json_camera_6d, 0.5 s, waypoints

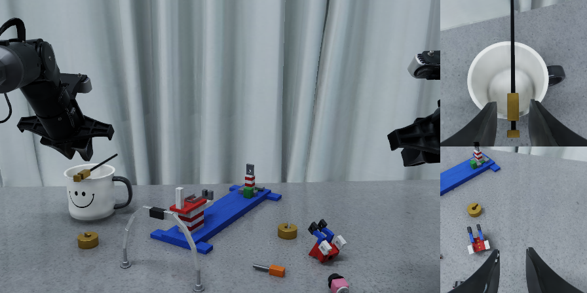R 260 9 614, -21 35 91, 97 -7 25, 20. L -250 10 829, 8 58 81, 98 10 -17, 26. Camera 369, 0 -96 -27
{"right": {"position": [0.260, 0.009, 0.614], "rotation": [-0.153, -0.934, 0.322, 0.965, -0.071, 0.250], "gripper": 0.020}, "left": {"position": [-0.250, 0.010, 0.829], "rotation": [0.176, -0.807, 0.564, 0.981, 0.095, -0.170], "gripper": 0.026}}

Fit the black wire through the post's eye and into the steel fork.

{"right": {"position": [0.260, 0.009, 0.614], "rotation": [-0.152, -0.934, 0.322, 0.966, -0.071, 0.250], "gripper": 0.019}, "left": {"position": [-0.244, 0.041, 0.864], "rotation": [0.170, -0.803, 0.571, 0.981, 0.081, -0.179], "gripper": 0.026}}
